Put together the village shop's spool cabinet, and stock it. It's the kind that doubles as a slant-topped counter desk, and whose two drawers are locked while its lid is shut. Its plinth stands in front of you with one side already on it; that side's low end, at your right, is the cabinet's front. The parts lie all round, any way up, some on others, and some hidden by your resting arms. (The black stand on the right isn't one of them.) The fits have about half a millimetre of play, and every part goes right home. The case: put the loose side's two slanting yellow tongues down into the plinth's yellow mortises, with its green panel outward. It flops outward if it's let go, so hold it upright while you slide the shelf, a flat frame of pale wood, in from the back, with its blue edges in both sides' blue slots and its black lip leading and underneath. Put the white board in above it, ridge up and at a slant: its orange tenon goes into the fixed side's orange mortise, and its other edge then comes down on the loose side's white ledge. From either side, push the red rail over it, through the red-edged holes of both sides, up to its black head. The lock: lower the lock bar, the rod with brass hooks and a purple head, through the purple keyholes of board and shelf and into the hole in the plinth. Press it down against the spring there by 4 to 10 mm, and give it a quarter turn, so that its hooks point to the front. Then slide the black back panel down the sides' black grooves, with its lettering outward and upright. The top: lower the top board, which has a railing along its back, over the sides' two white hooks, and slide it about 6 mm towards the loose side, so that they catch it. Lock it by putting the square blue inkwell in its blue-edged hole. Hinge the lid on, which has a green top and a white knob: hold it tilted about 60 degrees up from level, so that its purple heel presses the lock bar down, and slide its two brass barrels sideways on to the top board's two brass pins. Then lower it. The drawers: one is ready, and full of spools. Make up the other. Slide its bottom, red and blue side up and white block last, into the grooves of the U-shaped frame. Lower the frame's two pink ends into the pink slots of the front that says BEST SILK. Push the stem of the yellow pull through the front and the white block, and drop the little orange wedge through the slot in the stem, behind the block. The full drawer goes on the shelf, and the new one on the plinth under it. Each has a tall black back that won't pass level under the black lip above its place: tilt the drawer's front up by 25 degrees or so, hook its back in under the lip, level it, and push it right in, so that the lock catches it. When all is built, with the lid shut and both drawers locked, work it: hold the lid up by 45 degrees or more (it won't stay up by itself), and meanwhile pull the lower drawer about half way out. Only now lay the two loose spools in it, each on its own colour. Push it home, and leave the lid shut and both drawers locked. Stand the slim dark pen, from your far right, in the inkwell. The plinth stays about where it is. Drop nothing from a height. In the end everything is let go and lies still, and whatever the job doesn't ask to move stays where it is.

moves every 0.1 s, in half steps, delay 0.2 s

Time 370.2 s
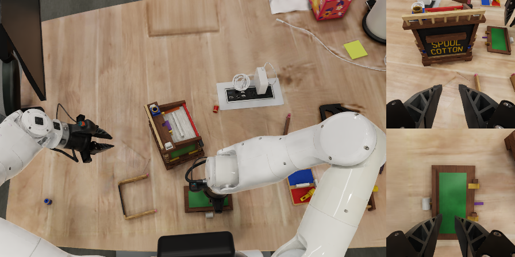C566 R515773316487599498496501600018e577655311 L436751349562577516524501403024e397650278

R579458585505512522500 L594530436498508500500
R579458585505512522500 L596530436498510500500
R579458585504512524500 L596532434498510500500
R579458583504512524500 L594534434496510500500
R579458583505512522500 L595536432496510500500
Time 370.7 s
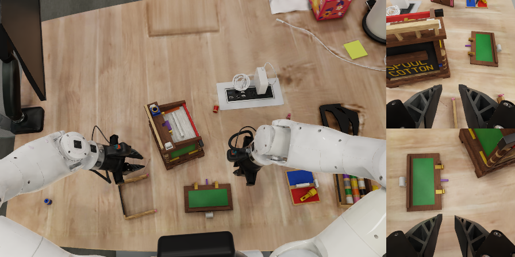C566 R533763334466594501502500600018e598651294 L460758335563576513518501402024e399648280

R579460583503510522500 L595536432496508500500
R581460583503510522500 L595538430496508502500
R581462583503512522500 L595538430496510502500
R572466573503510520500 L593540428496510500500
R564472564503508518500 L593540428496510500500
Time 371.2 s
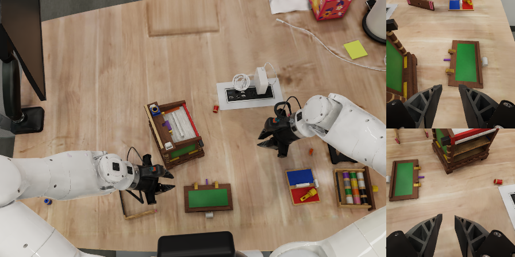C566 R552752353447584505509500600018e606656287 L484766321564576509513501401024e406651290

R547480547501508512500 L585540431494510502500
R536488536501506508500 L578538441496510502500
R515492519 L555536459496506502500
R507500508 L538534472496504500500
L517520489
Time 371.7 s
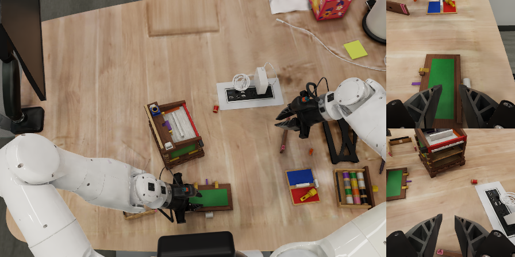C566 R563746365437577509514500599018e607660289 L504774309564576505507500400024e417659303

L506508492
hold
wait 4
L516522499
L532544500
L534550494
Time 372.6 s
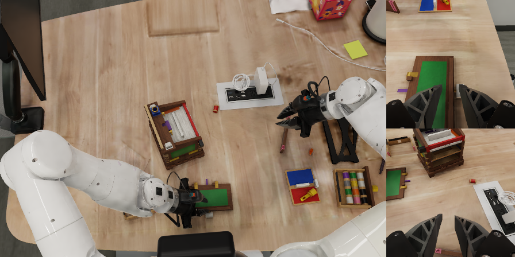C566 R564746366437577510514500599018e606661289 L508778307565576504506500400024e422664307

L533544492e562526528
L524532496e561510522
L516526495
L508514497
L502506496e514498503
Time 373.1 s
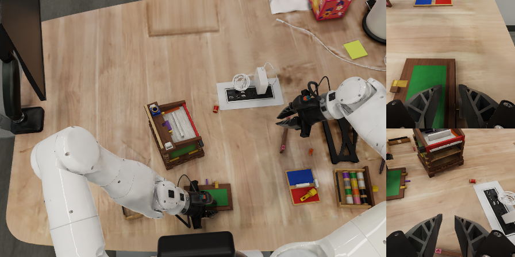C566 R564746366437577510514500599018e606661289 L515787307565576504506499400024e432671312

Le510494501
hold
hold
hold
hold
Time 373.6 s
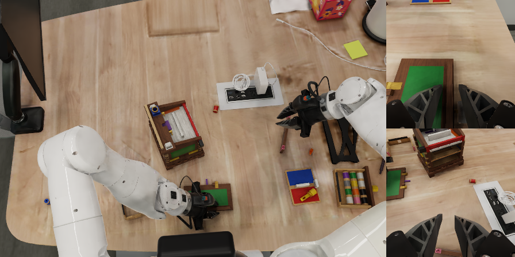C566 R564746366437577510514500599018e606661289 L516789306565576503506499400024e435671313

hold
L500500500500500502476
L500500500500500502476
L500500500500502500488
L500498500500502500493
L500498500500500500493
L500500498500500500493
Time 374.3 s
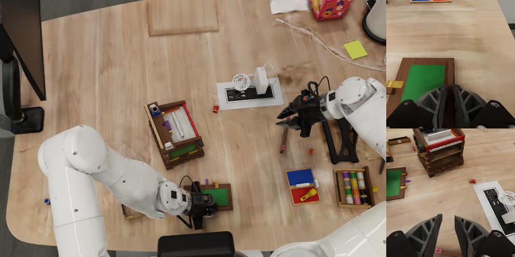C566 R564746366437577510514500599018e606661289 L516789307564577503506499400008e435671313

hold
hold
hold
hold
hold
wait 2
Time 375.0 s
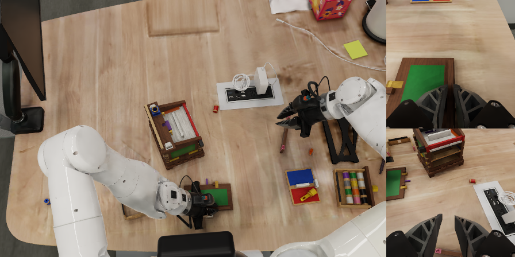C566 R564746366437577510514500599018e606661289 L516789307564577503506499400008e435670312

hold
L500464502508512501493
L500428502514524499493
L501400512532548496493
L499390518548568495493
L495388520555574493493
L495388520555574493493
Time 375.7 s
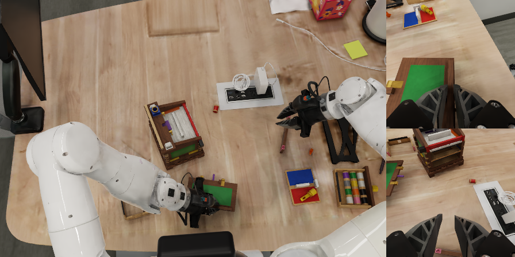C566 R564746366437577510514500599018e606661289 L516774306566575498479515403008e435657309

L494388524557572492493
L494386524561570490493
L494386524563566488493
L498382524563566486493
L496382530567562488493
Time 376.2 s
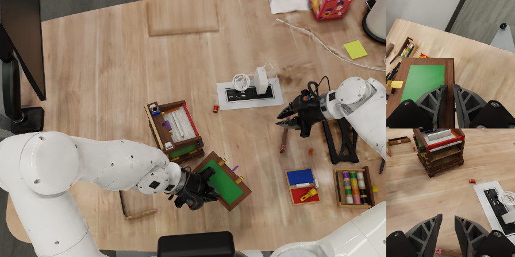C566 R564746366437577510514500599018e606661289 L515750308567574490433553449008e434635296

L496382536569558488493
L493384542571556490493
L489388551575554491493
L484400565576550495493
L481410575576546499493e462502462
